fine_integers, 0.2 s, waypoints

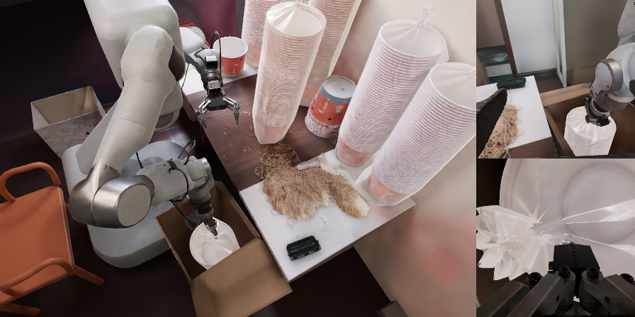R 5 -472 -89, 6 -46 -89, -3 89 -46, 0. L 144 -242 221, -25 -96 -16, -97 25 0, 100. Camera -90 -791 919, 27 49 -83, 89 -45 2
477,-47179,-8888,-624,29994,-7350,0,14351,-24249,22058,11211,-14476,9578,10040

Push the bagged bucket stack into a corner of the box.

2489,-46508,-9388,-1174,30298,-7181,0,14344,-24288,22056,11214,-14487,9598,10040
